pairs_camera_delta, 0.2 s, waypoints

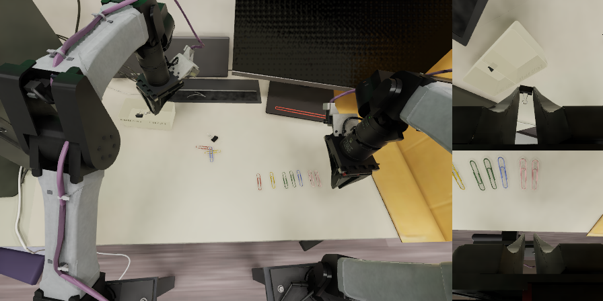R 262 74 484, -5 50 87, 100 -4 8, 13. L -199 -121 574, -5 42 91, 68 68 -27, 20. Camera 544, 5 -49 -87

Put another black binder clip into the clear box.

R: grip=+1 | L: position x=-35 y=-18 z=-1 rotation rx=+2.4 ry=-2.6 rz=-9.5 grip=-12
